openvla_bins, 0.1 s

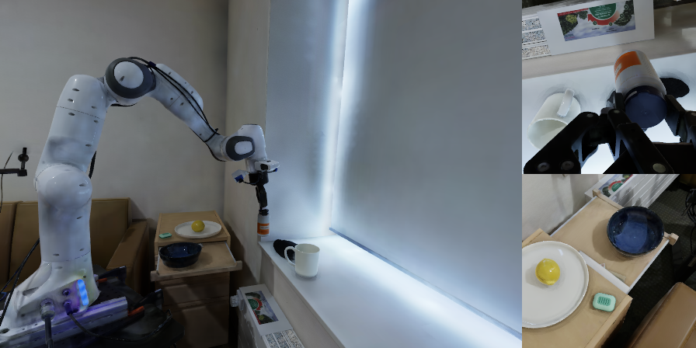R 10 150 1042, 14 98 17, -13 -15 98, 44. Camera 568, 2 -99 -13

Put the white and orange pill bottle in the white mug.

137 127 121 128 126 128 10
